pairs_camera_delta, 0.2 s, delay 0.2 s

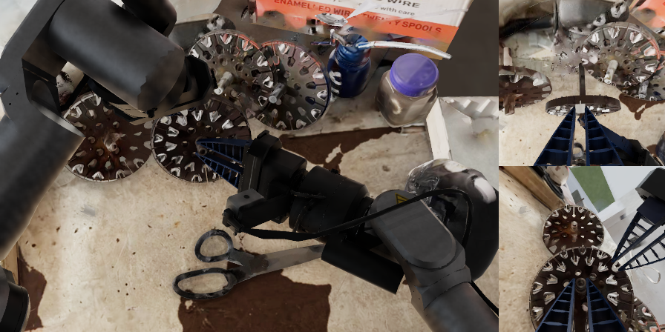R -60 -23 827, -85 -37 36, 13 -83 -54, 14. L -88 -75 789, 11 9 99, 95 -30 -8, 11. Camera 825, 0 -39 -92

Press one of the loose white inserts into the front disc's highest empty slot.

R: rotation rx=+0.1 ry=-0.1 rz=+0.1 grip=-6 | L: position x=+1 y=-3 z=+1 rotation rx=-2.4 ry=+0.7 rz=-0.3 grip=-6
